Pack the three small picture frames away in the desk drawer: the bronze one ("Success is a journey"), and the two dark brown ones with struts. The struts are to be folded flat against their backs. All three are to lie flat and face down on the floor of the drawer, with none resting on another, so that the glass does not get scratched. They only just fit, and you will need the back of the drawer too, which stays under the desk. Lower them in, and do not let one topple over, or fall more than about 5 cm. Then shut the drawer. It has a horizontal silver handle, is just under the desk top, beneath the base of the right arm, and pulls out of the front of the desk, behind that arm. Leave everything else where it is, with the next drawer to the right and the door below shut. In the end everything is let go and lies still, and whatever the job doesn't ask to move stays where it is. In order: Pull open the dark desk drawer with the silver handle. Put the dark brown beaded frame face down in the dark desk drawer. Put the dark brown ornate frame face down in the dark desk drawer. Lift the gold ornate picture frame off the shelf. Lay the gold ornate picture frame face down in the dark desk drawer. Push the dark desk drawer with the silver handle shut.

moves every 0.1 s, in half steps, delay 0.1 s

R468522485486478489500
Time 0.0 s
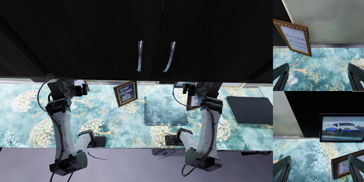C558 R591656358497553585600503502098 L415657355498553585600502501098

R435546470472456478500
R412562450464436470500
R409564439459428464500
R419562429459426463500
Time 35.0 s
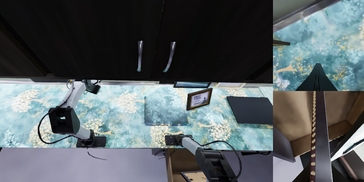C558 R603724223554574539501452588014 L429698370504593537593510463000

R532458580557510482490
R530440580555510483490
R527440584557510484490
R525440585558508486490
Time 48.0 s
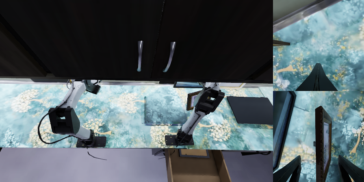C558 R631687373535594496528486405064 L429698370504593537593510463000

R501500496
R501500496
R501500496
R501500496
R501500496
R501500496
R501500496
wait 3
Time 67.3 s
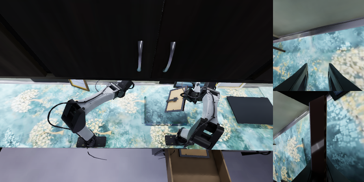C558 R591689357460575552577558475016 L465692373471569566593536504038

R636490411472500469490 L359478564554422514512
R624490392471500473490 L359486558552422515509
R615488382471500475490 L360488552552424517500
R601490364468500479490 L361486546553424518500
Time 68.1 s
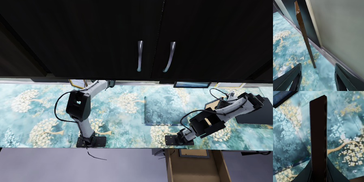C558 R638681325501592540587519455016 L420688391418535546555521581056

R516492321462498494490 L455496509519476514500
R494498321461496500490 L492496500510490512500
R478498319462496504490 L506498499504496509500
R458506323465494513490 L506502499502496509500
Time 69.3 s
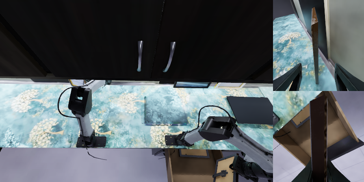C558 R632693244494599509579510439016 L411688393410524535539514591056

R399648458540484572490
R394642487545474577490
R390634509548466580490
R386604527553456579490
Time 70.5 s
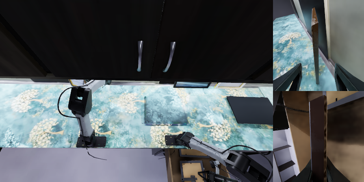C558 R611743238431566530565574486016 L411687393410524535539515591056

R447448526525488536490
R449448528525490534490
R455450529524492532490
R463452529523496527490
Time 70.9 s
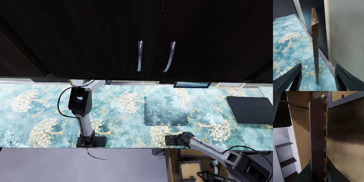C558 R608742238427562528562578489016 L411687393410524535539515591056

R472456525520498523490
R479462520517500518490
R486466517514502513490
R489474514510502510490
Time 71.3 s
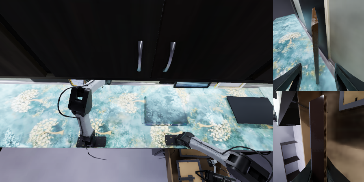C558 R606740240422556529557582494016 L411687393410524535539515591056

R494480509507502506490
R497488505
R500494502
R502496502
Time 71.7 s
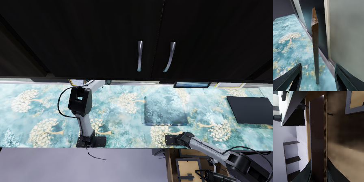C558 R604737241420551531553584498016 L411687393410524535539515591056

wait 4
R495524497499502504490
R488548491498502508490
R480570488497500512490
R475584484496500511490
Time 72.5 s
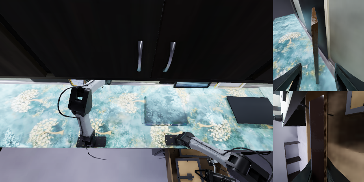C558 R604738241419550532552585499016 L411688393410525535540515591056

R478584481492498509490
R483582476487498505490
R489576477487498503490
R492570480487498501490
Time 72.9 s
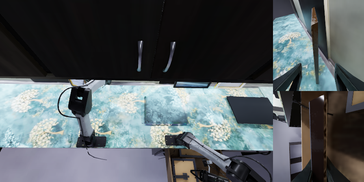C558 R600748241415541534544590502016 L411688393410525535540515591056

R491564484489498502490
R493560486491498502490
R492546488492498500490
R494534490490498498490
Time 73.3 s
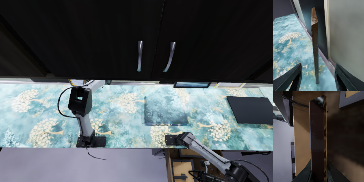C558 R600756240414538533541591502016 L411688393410525535540515591056

R496532489486502491514 L485504505500498500500
R496538489481504482500 L467508511502496500500
R499544487477504475519 L456512515502494500500
R506550483472506467508 L444518514500492500500
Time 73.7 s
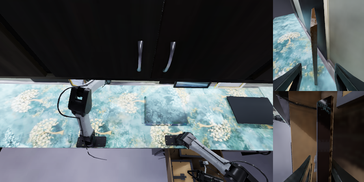C558 R598758241414539534541591500030 L409687395410524535539512591056

R518552471468506460521 L442524514496492501500
R525556469467506456518 L446526513496492501500
R529558471468508456511 L446526511496492501500
R531556472470508459500 L449524509496492501500
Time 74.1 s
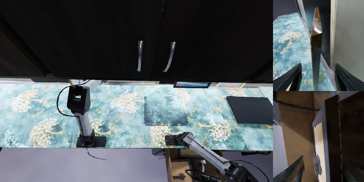C558 R597760241419549532549587492053 L400689397408524530533512594056

R531550472475506464500 L462516506496494501500
R534544475475506466500 L479510504
R540538476477508466500 L493502503
R546534477477508466500 L497498503
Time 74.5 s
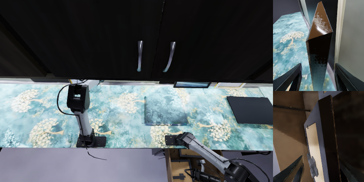C558 R598763241425558531557581486055 L395692398407524526530513594056

R548530476478508469500 L497498503
R548530476480506471500 L497500503
R540528476481504475500
R542526476480504477500
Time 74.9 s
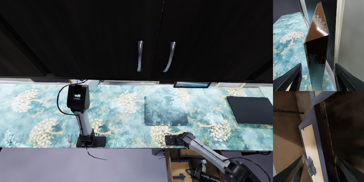C558 R600764241430564532561577481055 L395692398407524527530514594056

R544524475480502477500
R546522475478502477500
R547522473478502477500
R541522472480502477500
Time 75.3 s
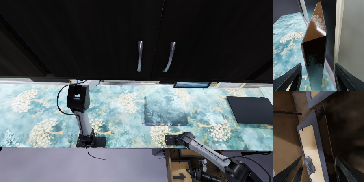C558 R602764241431565531563575480055 L394692398407524527530514594056

R535522473482504480500
R530522474484504480500
R530522474483502482500
R530522474483502482500
R530522474483502482500
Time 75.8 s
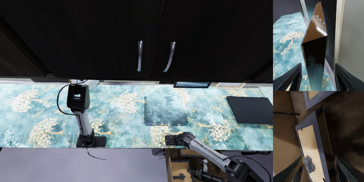C558 R604764241432567531564574480055 L394692398407524527530514594056

R528520473483502482500
R521518478486500487500
R514516485490500492500
R508516491493500494500
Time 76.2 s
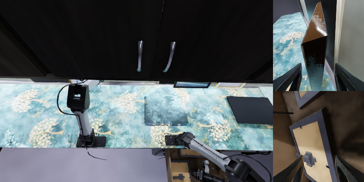C558 R607765239437572528568569475055 L394692398407524527530514594056

R503512497
R500508500
R498504502
hold
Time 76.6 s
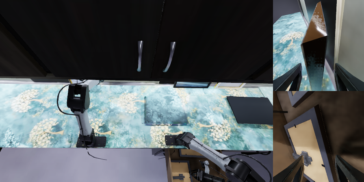C558 R607767238438574526569567473055 L394692398407524527530514594056

hold
hold
R497500503
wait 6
L500500500500500500460
L500500500500500500460
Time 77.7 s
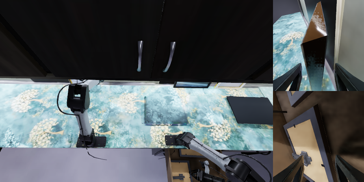C558 R608767238439575526569567473055 L394692398407524527530514594047

L500500500500500500463
L500500500500500500483
L500500500502500498490
L500500500502500498490
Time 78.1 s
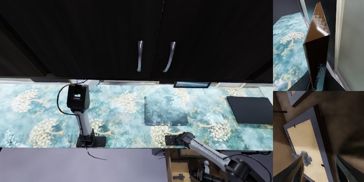C558 R608767238439575526569567473055 L394692398407524526530515594012

L500500500502500498490
R498466502
R498432502504500501500
R503396507506498499500
R513370505507498495500
R518358520510494494500
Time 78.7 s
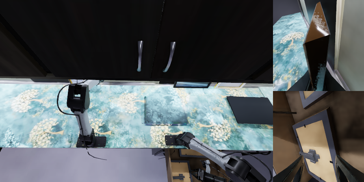C558 R607759239437573527568568474055 L394692398407524526530515594012

R518356541518492494500
R517358565522490492500 L506486483
R516360579524490493500 L510472463500502498490
R515368593522490491500 L522456443497510493490
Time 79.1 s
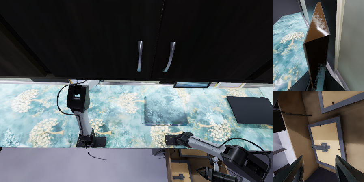C558 R610738243439574527572566479055 L394692398407524526530514594012

R515376599523490489500 L536440428491518492490
R517394612523490487500 L555426414486536489490
R519406619521490486500 L573416407485548486490
R521426631523490487500 L582410395485564486490
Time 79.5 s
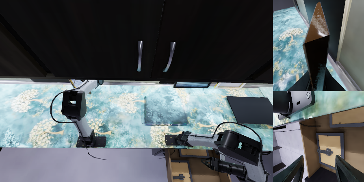C558 R614720257441576528577563491055 L400688387413534535542513590012

R522440636523492487500 L583408391486572487490
R518456643525492489500 L582420393490580490490
R513464648526494491500 L583432399491584492490
R502470652529494496500 L588442417495586495490
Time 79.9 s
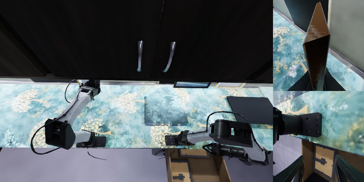C558 R618713274443577528581558504055 L411677372433545559569508572012

R493474654531494498500 L592448432499588496490
R480474651532494503500 L598452452505588497490
R470474649532494503500 L606454463509590496490
R455472644532496505500 L615454478513592495490
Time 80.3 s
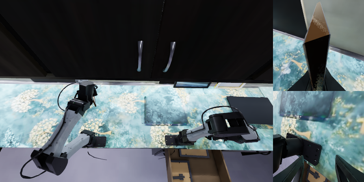C558 R616711300438573530579557524055 L425669358471550581594500533012

R445470640532496505500 L624450486518594494490
R431468628534496505500 L628448493524594493490
R425466621534494503500 L632446494528594492490
R413464608536494504500 L629442491535594489490
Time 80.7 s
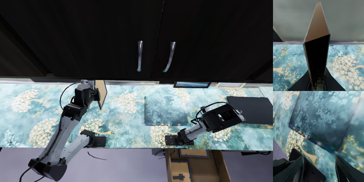C558 R604708319430565530571559539055 L442669354511553584599493492012

R409462601538494502500 L625432488544592487490
R399460587542494505500 L623428479548594484490
R395458580543494507500 L621428469553594483490
R390454566549492511500 L614430453554594479490
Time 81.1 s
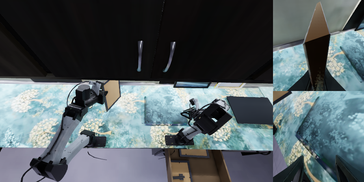C558 R586703330424558528563555555055 L458670350547550573587484454012

R387452558552490513500 L607434441556594477490
R386446545556486516500 L596436426556596475490
R384442536559482521500 L588438415559596474490
R388432525560478527500 L579440400561596472490
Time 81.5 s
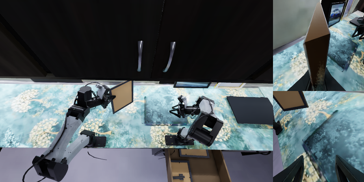C558 R565699333417549527551546572055 L471671342577538551561480423012

R392426518561472531500 L571446390560596470490
R402414508560468535500 L557460387555588471490
R407408496560464535500 L545470387549582472490
R415400486559462537500 L531470415544560477490
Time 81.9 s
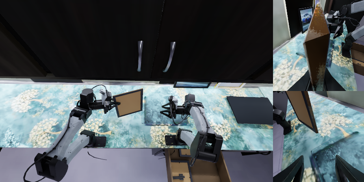C558 R547693331408535520532533589055 L480672330595523522526482405012

R420394475560460535500 L519462441539542482490
R431400467556458535500 L510456463538526486490
R438410456551458531500 L508458473535520487490
R461430471540470525500 L507460477533518489490
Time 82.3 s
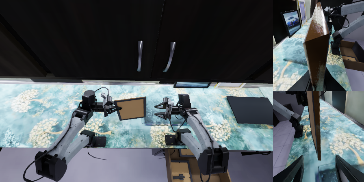C558 R535684325403522507511518598055 L482673324598518509511485402012

R480448488531484519500 L507462477531516488490
R493456503526494514500 L504466480527514489490
R497462503524496511500 L503476488520508494490
R497464503522496511500 L501488496511504496490
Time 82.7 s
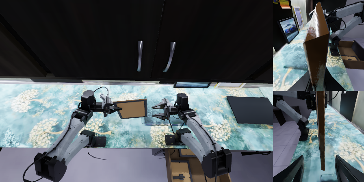C558 R531680321401515498500511599055 L483668322599513504504496400012

R498466502522494511500
R498470502521496509500
R498478502517496506500 L499504504
R499484504514498503500 L499504504
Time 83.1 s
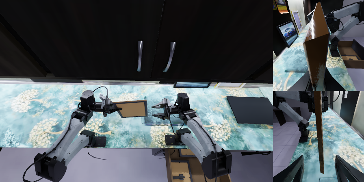C558 R530677321401512498498505600055 L483667321599511502502501400012

R499490504508500502500 L499504504
R499492504506500501500 L499504504
R499494504 L499504504
R500496502 L499504504
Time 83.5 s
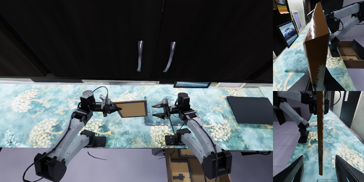C558 R530676321401511497497502600055 L483667321599511502502501400012

L500504502
L500504502
L500504502
L500504502
L500504502
L500504502
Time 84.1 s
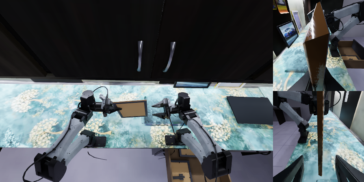C558 R530675321401510497497501600055 L483667321599511503502501400012

L500504502
hold
hold
hold
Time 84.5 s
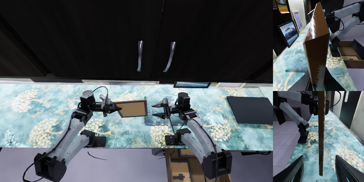C558 R530675321401510497497501600055 L483667321599511503503500400012

hold
R485500505
R470500508
R455498511502502498500
R453502517
R461506520498510500500
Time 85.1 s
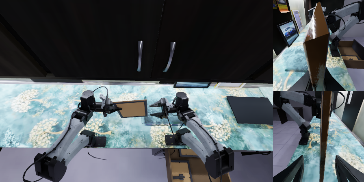C558 R525673320401510493493499600055 L483668321599512503503500400012

R468510518498510500500
R475512513496508499500
R478514509496506499500
R480516508496506499500
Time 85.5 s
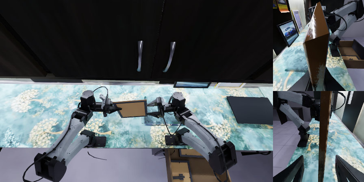C558 R520672321401510494494499600055 L483668321599512503503500400012

R480516506
R481516504496504499500
R483516504
R489516506
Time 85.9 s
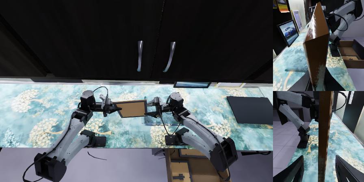C558 R517672321401510493493500600055 L483668321599512503503500400012

R493516505
R497514503
R500514502
R500516502
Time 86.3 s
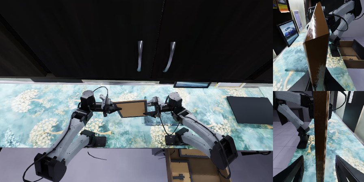C558 R516673321401510494494501600055 L483668321599512503503500400012

R500516502
R500512502
R500506502
hold
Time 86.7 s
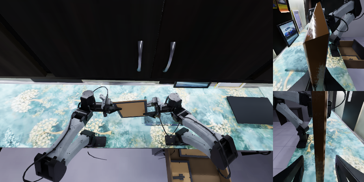C558 R516675321401511495495502600055 L483668321599512503503500400012

hold
hold
hold
R500500498500498500460
